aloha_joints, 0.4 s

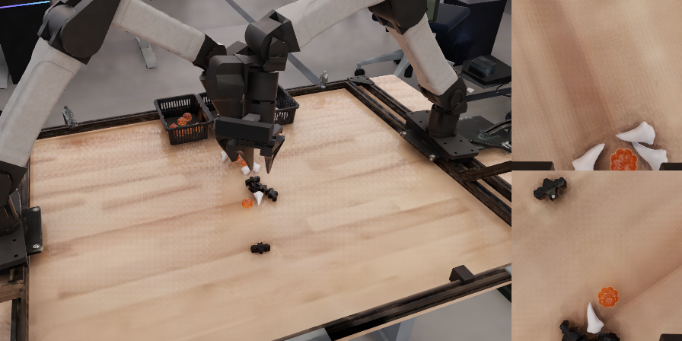R joints 9 130 109 -60 -10 -48, -23 -11 75, -19 15 -97, 61 79 0, 32. L joints 11 131 97 -37 15 36, 120 0 19, -15 -37 -92, -93 37 0, 19. Camera -727 264 595, 77 -29 -57, -35 -94 0
[0.195, 2.293, 1.693, -0.641, 0.253, 0.624, 0.26, 0.161, 2.265, 1.899, -1.040, -0.181, -0.846, 0.43]

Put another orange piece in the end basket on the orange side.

[0.267, 2.177, 1.915, -0.980, 0.224, 0.611, 0.00, 0.160, 2.227, 1.866, -1.026, -0.181, -0.837, 0.43]
